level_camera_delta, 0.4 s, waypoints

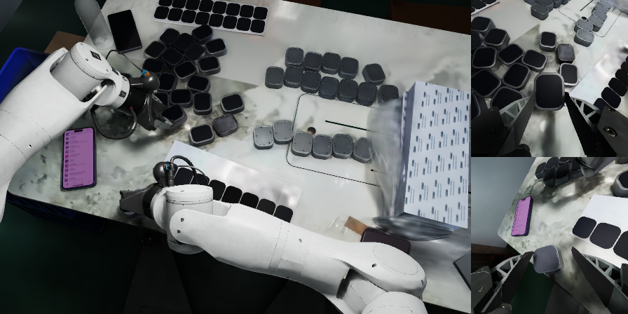R -207 769 259, -52 75 41, 86 46 24, 76. L -167 773 459, 52 85 13, 41 -11 -90, 49. Camera 835, 0 91 41, 100 0 0

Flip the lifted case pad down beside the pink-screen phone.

R522495522477519543501 L485489467496498467489
